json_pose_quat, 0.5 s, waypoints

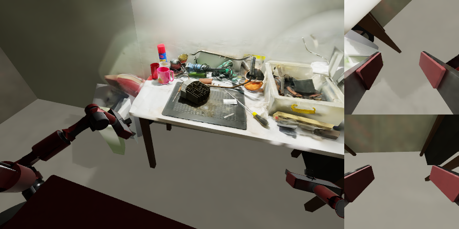R 632 -418 -87, 75 1 -66, 2 -100 1, 92. L 595 455 -15, 47 -15 -87, -57 -81 -16, 60. Base. Head 18 42. Camera 87 16 672, 69 25 -68, 32 -95 -3
{"right": {"position": [0.632, -0.418, -0.087], "rotation": [0.000, -0.910, -0.014, -0.415], "gripper": 0.092}, "left": {"position": [0.595, 0.455, -0.015], "rotation": [0.002, -0.915, 0.312, -0.255], "gripper": 0.060}, "base": [0.000, 0.000, 0.000], "head": [0.313, 0.732]}

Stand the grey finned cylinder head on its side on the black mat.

{"right": {"position": [0.633, -0.418, -0.087]}, "left": {"position": [0.638, 0.493, 0.104], "rotation": [0.002, -0.816, 0.570, -0.098], "gripper": 0.059}}
